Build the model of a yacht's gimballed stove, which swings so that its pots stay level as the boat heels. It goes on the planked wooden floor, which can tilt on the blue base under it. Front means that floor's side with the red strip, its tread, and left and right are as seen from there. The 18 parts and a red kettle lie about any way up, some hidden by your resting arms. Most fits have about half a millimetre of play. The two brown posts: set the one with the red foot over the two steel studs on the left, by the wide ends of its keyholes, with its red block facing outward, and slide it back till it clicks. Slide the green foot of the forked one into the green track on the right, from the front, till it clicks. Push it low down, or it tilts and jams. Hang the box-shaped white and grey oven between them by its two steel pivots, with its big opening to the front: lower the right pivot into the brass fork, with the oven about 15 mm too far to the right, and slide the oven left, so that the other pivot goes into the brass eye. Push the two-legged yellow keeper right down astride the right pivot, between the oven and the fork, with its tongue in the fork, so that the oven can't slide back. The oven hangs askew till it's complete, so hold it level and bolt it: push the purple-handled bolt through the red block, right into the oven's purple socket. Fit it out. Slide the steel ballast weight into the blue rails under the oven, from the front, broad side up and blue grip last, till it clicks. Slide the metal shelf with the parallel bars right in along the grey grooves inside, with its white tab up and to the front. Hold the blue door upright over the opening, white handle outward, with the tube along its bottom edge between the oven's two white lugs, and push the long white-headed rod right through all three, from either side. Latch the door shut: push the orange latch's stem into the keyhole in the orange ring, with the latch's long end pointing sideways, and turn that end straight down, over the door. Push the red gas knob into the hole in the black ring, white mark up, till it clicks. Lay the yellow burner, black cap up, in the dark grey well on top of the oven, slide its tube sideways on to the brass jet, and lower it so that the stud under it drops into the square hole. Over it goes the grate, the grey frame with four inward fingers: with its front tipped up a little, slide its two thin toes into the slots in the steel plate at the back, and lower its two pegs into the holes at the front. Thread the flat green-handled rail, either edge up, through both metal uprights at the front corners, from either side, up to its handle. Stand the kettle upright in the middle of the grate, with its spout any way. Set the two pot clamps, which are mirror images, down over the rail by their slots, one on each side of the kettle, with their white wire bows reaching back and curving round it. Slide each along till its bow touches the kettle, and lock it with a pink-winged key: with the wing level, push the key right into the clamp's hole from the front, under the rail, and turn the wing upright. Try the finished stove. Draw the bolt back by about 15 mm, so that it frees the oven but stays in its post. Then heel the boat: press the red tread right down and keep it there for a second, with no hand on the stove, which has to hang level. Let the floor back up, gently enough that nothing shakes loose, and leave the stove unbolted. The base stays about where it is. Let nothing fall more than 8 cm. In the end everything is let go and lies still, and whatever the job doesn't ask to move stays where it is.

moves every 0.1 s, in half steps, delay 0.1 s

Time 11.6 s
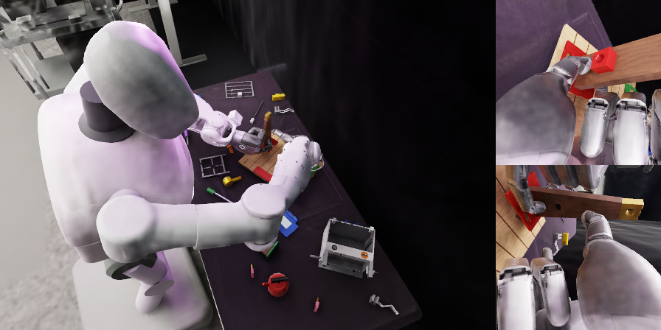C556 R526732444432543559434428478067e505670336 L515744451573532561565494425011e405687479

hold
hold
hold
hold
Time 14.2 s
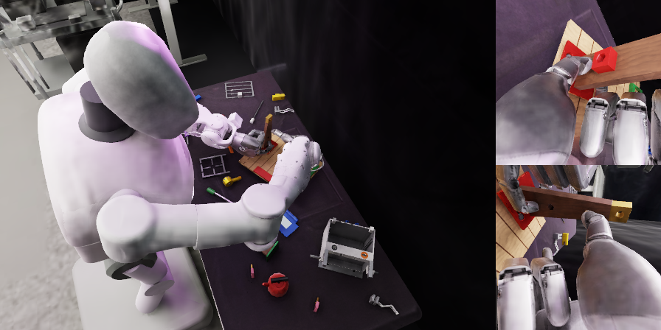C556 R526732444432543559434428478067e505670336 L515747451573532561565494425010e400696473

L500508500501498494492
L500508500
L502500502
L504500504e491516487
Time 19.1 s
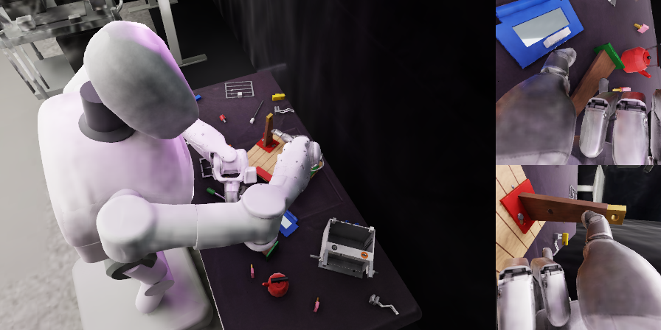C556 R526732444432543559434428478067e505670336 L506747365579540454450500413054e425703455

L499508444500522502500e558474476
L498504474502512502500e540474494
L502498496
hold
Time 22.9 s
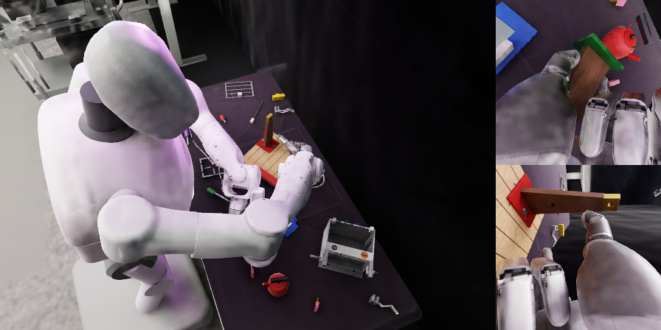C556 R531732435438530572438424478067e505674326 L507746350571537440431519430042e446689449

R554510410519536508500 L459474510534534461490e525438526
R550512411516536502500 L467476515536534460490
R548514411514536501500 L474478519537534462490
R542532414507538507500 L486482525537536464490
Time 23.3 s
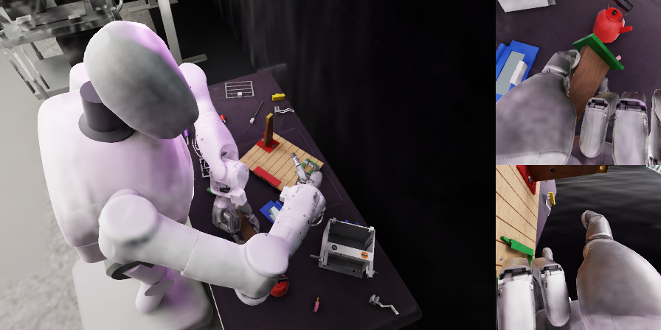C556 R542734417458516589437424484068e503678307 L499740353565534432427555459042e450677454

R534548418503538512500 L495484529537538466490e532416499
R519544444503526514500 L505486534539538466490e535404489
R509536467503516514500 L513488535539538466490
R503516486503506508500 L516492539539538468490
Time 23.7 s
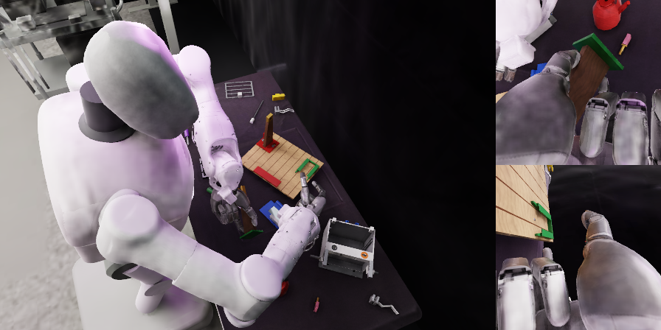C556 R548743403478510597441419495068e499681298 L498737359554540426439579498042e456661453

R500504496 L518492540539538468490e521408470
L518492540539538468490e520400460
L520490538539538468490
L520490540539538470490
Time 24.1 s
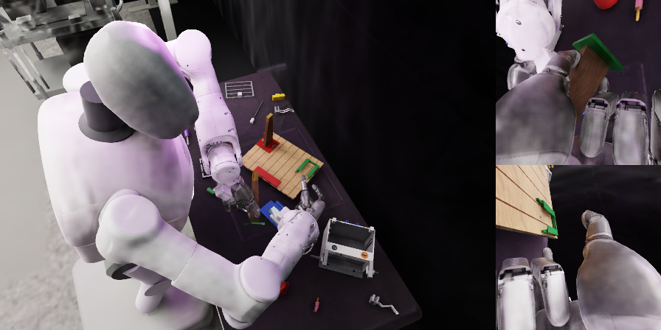C556 R548744402479509597443418496068e498682298 L502735368543550425464586537042e459644448

L520492542541538470490
L524494544541538468490
L526494544541540470490e501446452
L537496549541538472490e501454450
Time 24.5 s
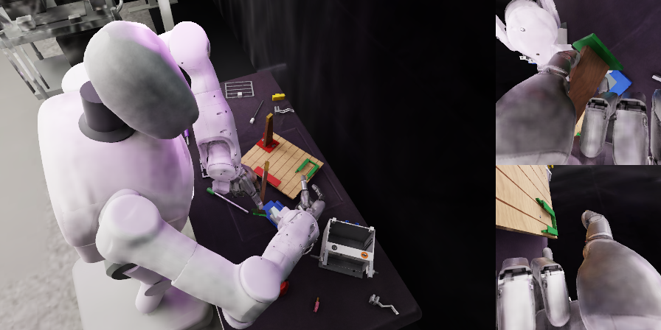C556 R548744402479509597443418495068e498682298 L507734377535563431498574567042e460632440

L545500552541538472490
L558504561543536472490
L567506566543536472490
L575508567544534474490e507524505
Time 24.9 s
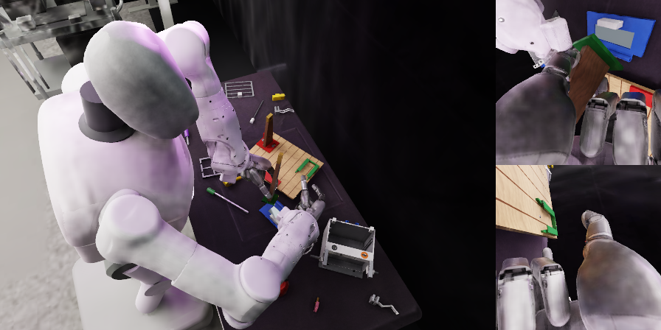C556 R548744402479509597443418495068e498682298 L517734389532577444533546582042e461626430

L579512571544532476490
L579514573542530478490
L577516569542530478490
L548540544527520485490
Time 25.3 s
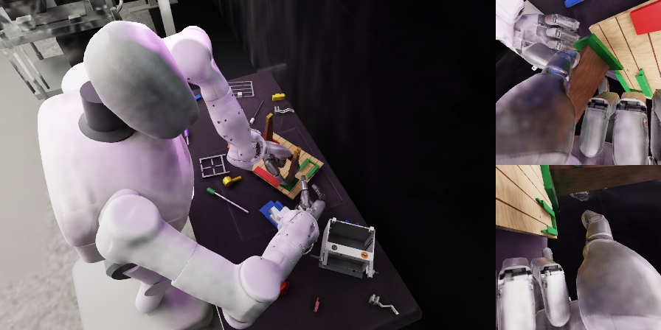C556 R548744402479509597443418495068e498682298 L534737404536586463559510580042e462632431

L520562518509508493490
L507542505
L502510502
hold
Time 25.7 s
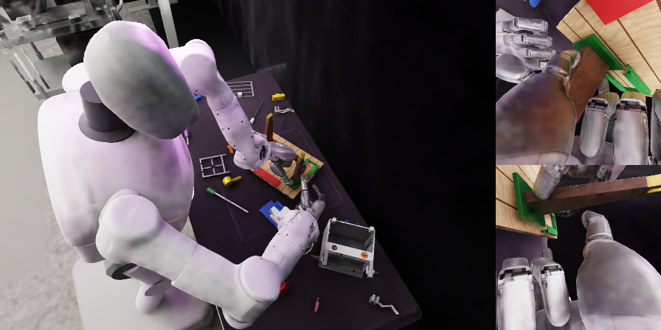C556 R548744402479509597443418495068e498682298 L539745409538587468564501577042e464642432

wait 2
L502502500
L504504500498498498490
L502506500
L502504504e495516529
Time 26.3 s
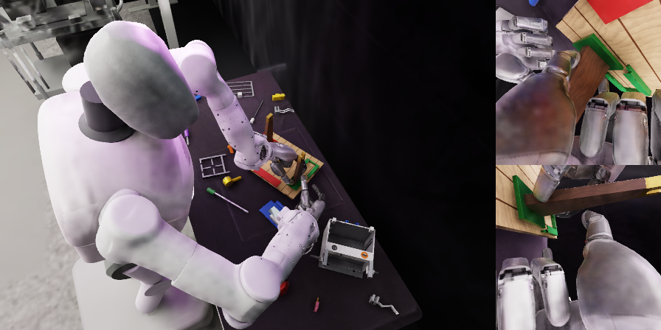C556 R548744402479509597443418495068e498682298 L539746408539586467564501577042e464643433

L505502506e493516533
L505502510
L505502506
L505502506
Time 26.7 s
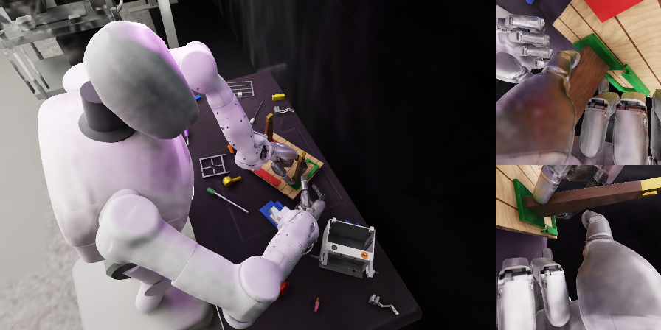C556 R548744402479509597443418495068e498682298 L540746409539586467563501577042e463645437

L502500502e496510518
L500500500e496510518
hold
hold
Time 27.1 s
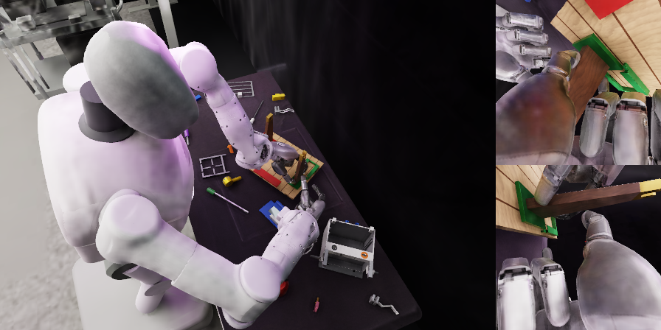C556 R548744402479509597443418495068e498682298 L541746410539586467563501577042e463647439

hold
hold
hold
hold
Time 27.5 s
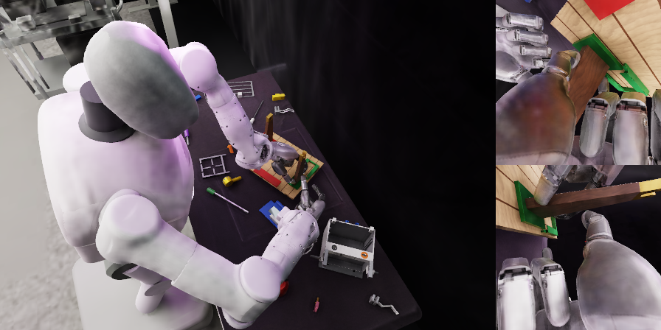C556 R548744402479509597443418495068e498682298 L541746410539586467563501577042e463647439

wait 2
L500500502
L502500504
L504500504e494512521
L504500504e492516525
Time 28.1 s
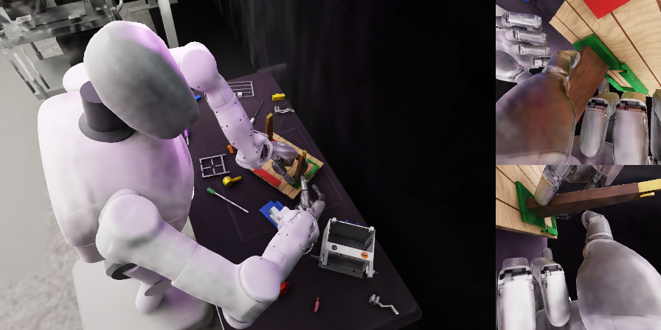C556 R548744402479509597443418495068e498682298 L541746410539586467563501577042e463647440

L505500508
L507500507
L507500507
hold
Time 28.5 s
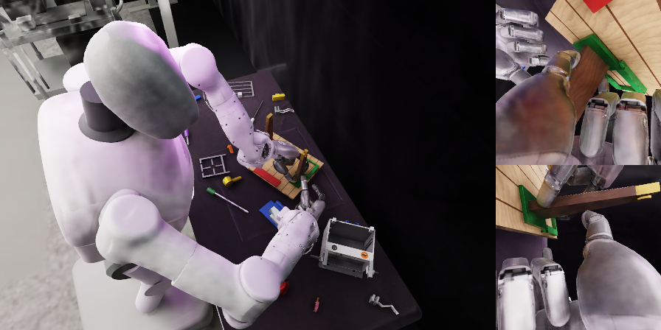C556 R548744402479509597443418495068e498682298 L542746411539586467563501578042e462649443

L502500502
L504500504e494512517
L507500505e494514519
L507500507
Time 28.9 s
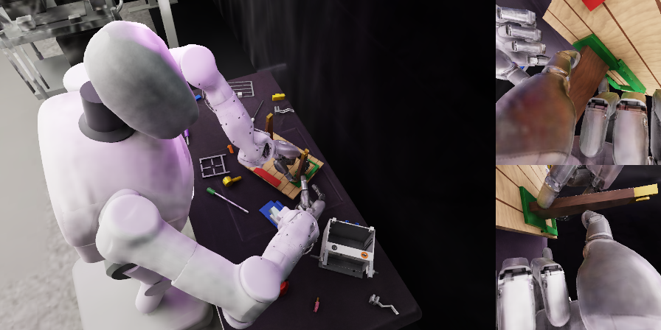C556 R548744402479509597443418495068e498682298 L542747412539586467563501577042e461650444

L502498504
hold
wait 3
L509500509
L513500515
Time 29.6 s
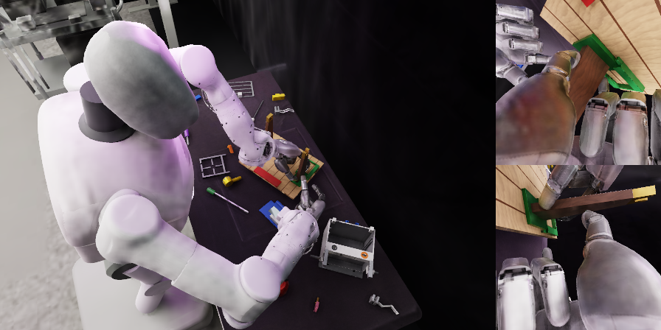C556 R548744402479509597443418495068e498682298 L543747413539586467563501577042e461651445

L511500513
L509500511
L511500513
L511500513
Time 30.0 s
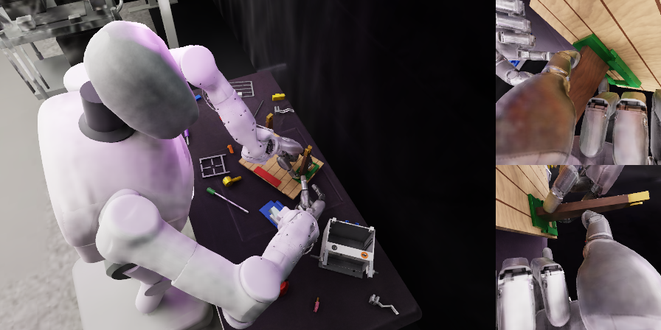C556 R548744402479509597443418495068e498682298 L546747416539586467563501577042e460652446

L507500507e495512513
L507500507e493512513
L509500509
L509500509
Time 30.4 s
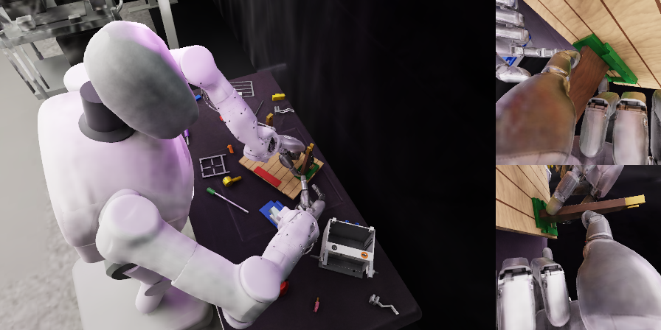C556 R548744402479509597443418495068e498682298 L547747418539586467563501577042e460654448

L507500507
L505500506
L505500506
L507500507
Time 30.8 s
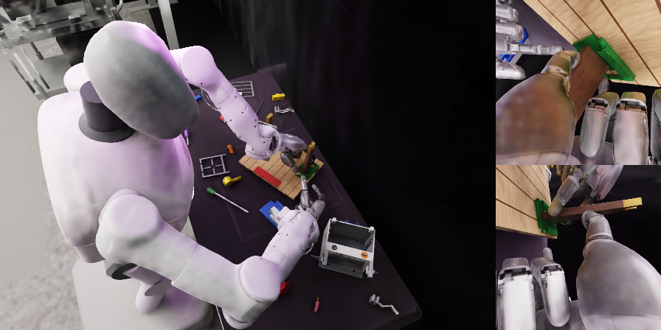C556 R548744402479509597443418495068e498682298 L549747419539586467563501577042e459655448

L507500507
L505500506
L504500504
L505500506
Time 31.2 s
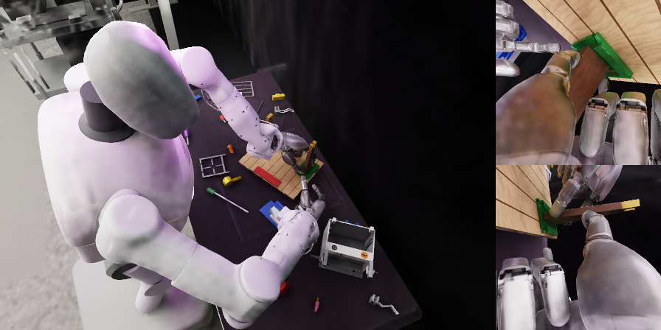C556 R548744402479509597443418495068e498682298 L550747421539586467563501577042e459655448

L505500506e495510509
L504500504e495510511
L504500504
L505500506
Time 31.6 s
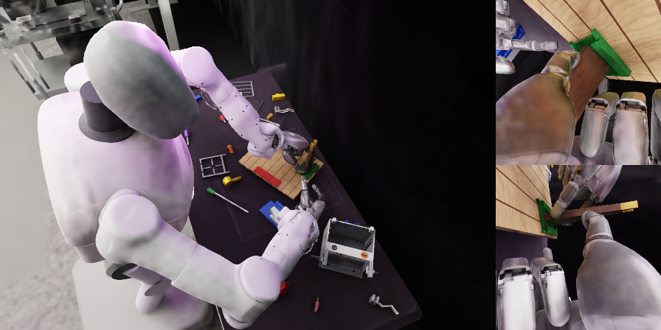C556 R548744402479509597443418495068e498682298 L551747422539586467563501577042e459657449

L502500504
L502500504
L505500506
L505500506
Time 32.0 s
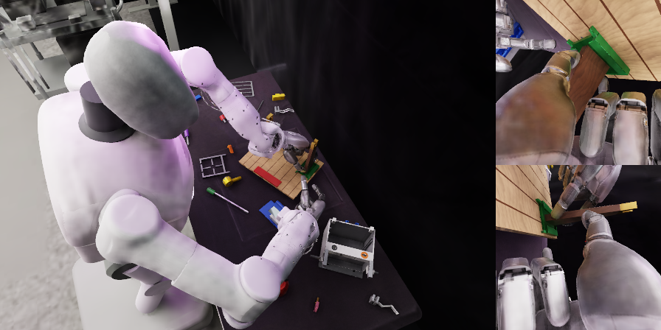C556 R548744402479509597443418495068e498682298 L551747422539586467563501577042e459657449

hold
hold
hold
hold
L498502502500500500527
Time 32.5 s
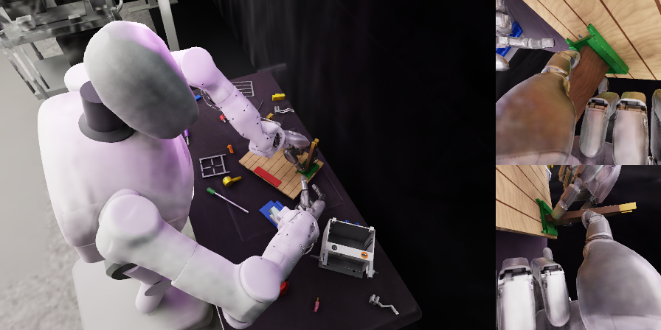C556 R548744402479509597443418495068e498682298 L552747423539586467563501577042e458657450

L498504502500500500527
L485494511500500500516
L474486521
L474480527
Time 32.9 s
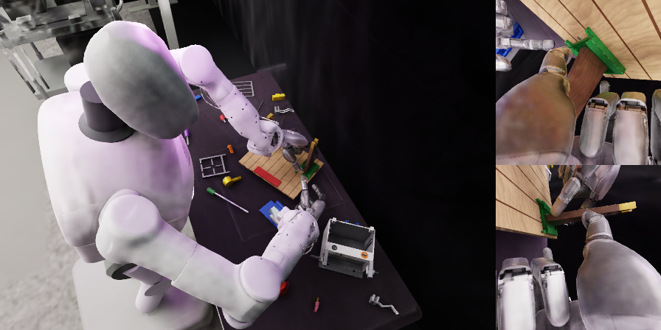C556 R548744402479509597443418495068e498682298 L549746424539586467564501577063e458656451

L474478525
L485486515
L497496506
hold
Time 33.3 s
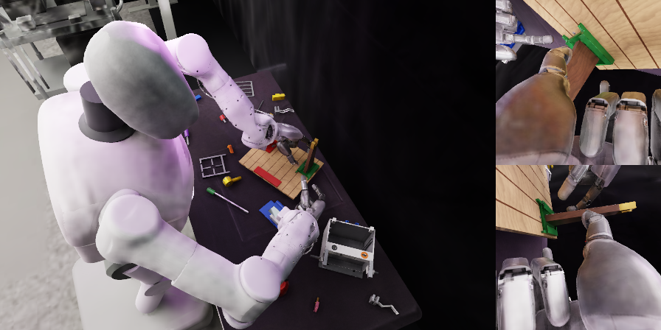C556 R548744402479509597443418495068e498682297 L546742428539586467563501577063e455651456

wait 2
R497490488493494493500
R494478478489488485500
R492460457481478472496
R484444441474470462500
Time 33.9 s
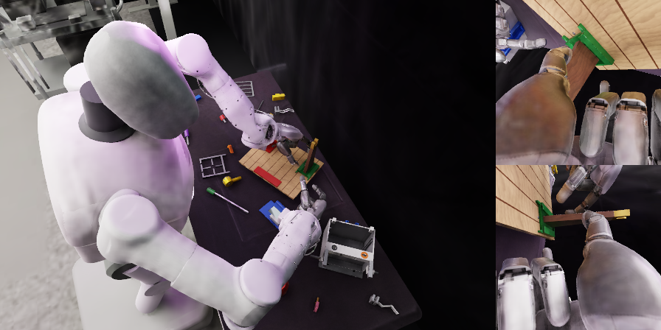C556 R546741398473517595436423496068e499678294 L545743428539586467563501577063e455651456

R488440437470468461500
R490444439470466461500
R494450440472466459500
R496458442472468459500
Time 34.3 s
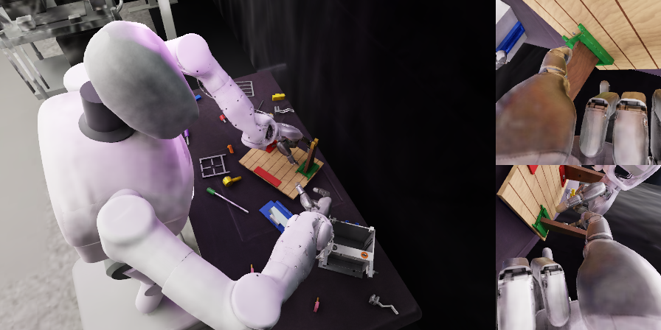C556 R543729386460546579418444491066e497665283 L545743428539586467563501577063e455651456

R501466446470468461500
R505472449470466461500
R509478451472466460500
R512484453472466460500
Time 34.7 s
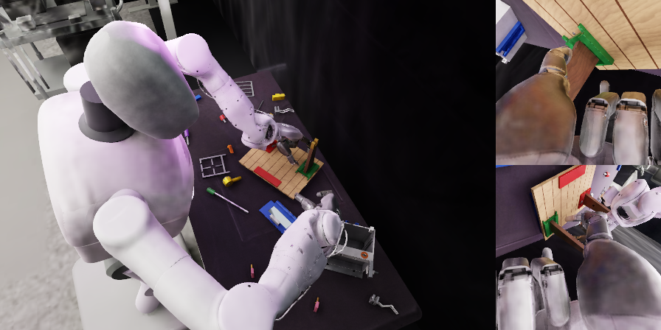C556 R544722374462574556408468478066e494657276 L545743428539586467563501577063e455651456

R512486455470466461489
R514486456470466461489
R514488456472466460488
R514488454472466460493
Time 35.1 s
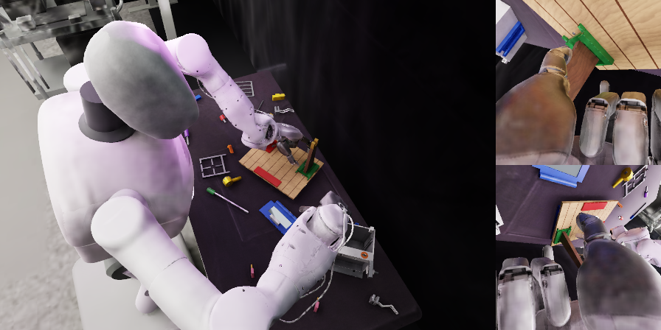C556 R546719364476593528410489459052e492653273 L545743428539586467563501577063e455651456

R514490454472466459492
R514490456472466459500
R518496458472466460500
R522500460470466461500
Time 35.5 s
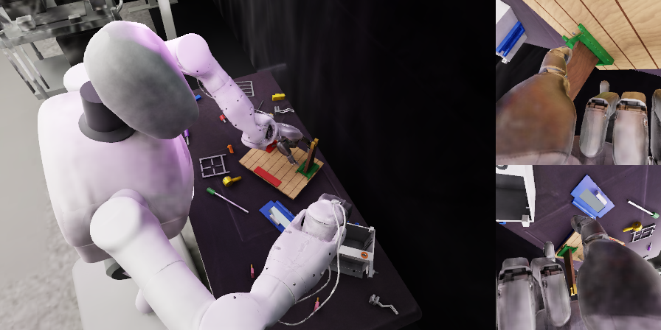C556 R550717355503600504423505437042e489651270 L545743428539586467563501577063e455651456

R527508463470466461500
R531516467472466460500
R535526468472466460500
R537532470472466460500
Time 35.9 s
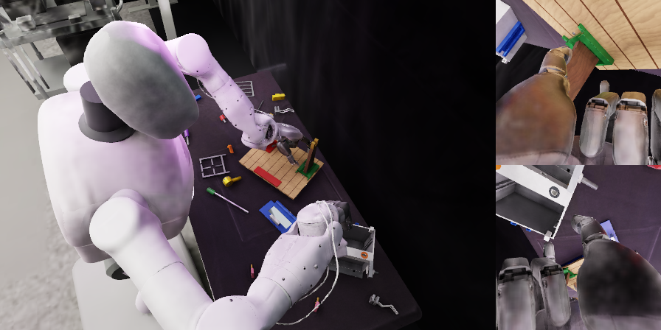C556 R557720347534593487444509418042e488650270 L545743428539586467563501577063e455651456

R541538472472466460500
R544540474472466460500
R532526483479474472500
R528514481482480476500e535414569
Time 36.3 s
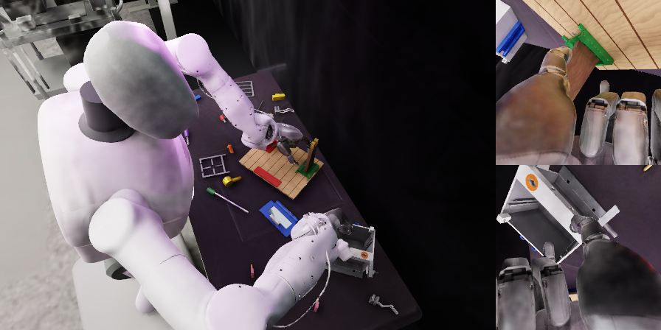C556 R565728341561577482467504406041e491644274 L545743428539586467563501577063e455651456

R515506491491490489500e518456540
hold
hold
hold
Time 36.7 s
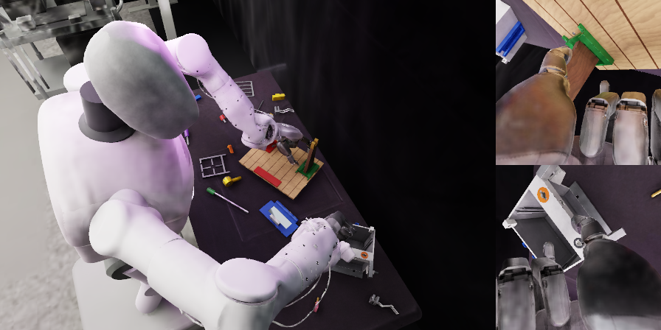C556 R568729339568571481473501404041e495635282 L545743428539586467563501577063e455651456

hold
R510518497
R519536492
R520540494498500500493e527500546
R518538496498502500493e527494552
R514526499
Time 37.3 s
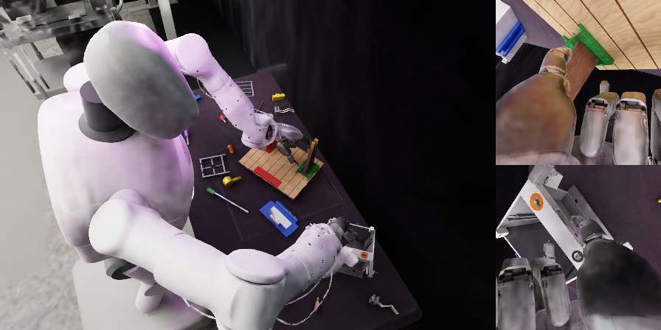C556 R571736338568571481473500404036e498636287 L545743428539586467563501577063e455651456

R508518497
R504508500e508494521
Re506490520
hold
